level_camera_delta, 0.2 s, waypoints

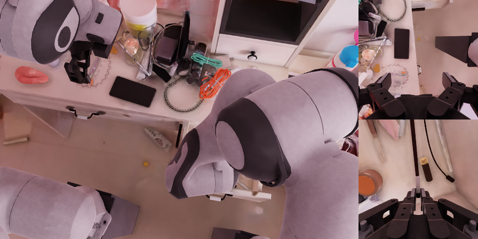R 57 1053 203, -10 99 -1, -50 -6 -86, 7. L -198 655 352, -2 100 -2, -26 -2 -97, 85. Camera 959, 0 95 31, 100 0 0

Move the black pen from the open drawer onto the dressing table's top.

R502485500500500500493
